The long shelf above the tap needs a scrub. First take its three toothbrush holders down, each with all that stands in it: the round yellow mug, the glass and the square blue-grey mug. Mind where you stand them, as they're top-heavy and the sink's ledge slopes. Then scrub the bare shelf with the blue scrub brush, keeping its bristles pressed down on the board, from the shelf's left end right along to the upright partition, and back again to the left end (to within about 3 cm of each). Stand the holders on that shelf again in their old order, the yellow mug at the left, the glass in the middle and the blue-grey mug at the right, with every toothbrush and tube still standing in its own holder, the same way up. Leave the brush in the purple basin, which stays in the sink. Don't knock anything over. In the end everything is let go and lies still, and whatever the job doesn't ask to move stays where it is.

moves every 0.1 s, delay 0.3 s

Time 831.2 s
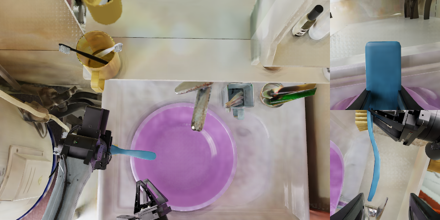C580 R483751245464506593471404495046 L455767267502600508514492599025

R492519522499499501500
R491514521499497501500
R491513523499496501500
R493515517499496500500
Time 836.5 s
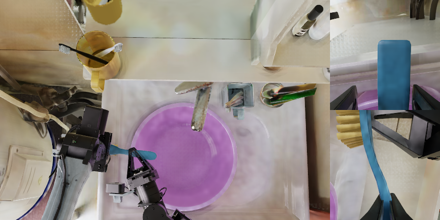C580 R476756266463502593481402494007 L454763265501600503514497599055

R505498499 L502451510517517511500
R511496499 L499454511518519514500
R523491497 L496458510517519515500
R533487498501501501494 L495461510516518516500
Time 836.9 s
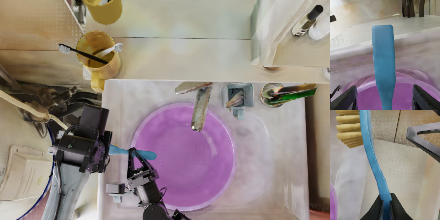C580 R476756266463502593481402494007 L456750266499599510520490597055

R530488499 L494468509513514513500
R528485499500503502494 L494469508513512512500
R529484498499505503494 L495468509513512512500
R534480499499507504494 L496466509514513512500
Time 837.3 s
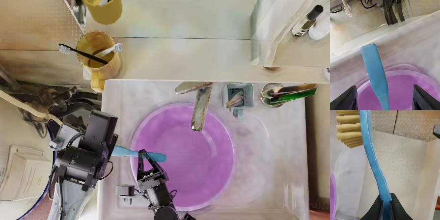C580 R484753265464501593481402494007 L457740268491597525540481590055

R535477501500511505494 L497464510515513512500
R535477502499513505494 L496463510515513512500
R535477502499515505494 L496464510515513512500
R538475502499517506494 L496463509514513512500
